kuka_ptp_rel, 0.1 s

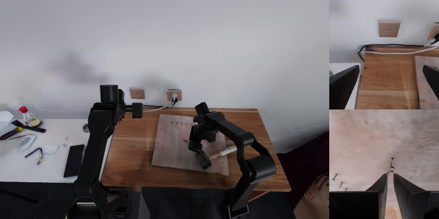R joints 17 98 65 -43 -15 121, 323 -85 60, 14 32 -94, -97 23 -7, 8. L joints 1 69 73 -45 1 0, 348 235 276, 75 0 -66, 0 -100 0, 86. Camera -118 47 838, 63 1 -77, 2 -100 0

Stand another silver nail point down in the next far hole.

R: PTP_REL {A1 0.14, A2 0.35, A3 -0.16, A4 0.08, A5 0.20, A6 1.35}
R: GRIP(8.8)
